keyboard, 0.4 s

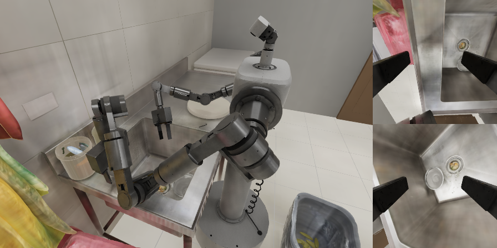R -128 705 890, 17 83 -53, -58 52 63, 94. L -292 610 536, -1 100 4, 38 -3 92, 94. Camera 1052, 0 56 83, 100 0 0

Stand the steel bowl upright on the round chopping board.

R> a5 f93 w15 i9 e8 l7
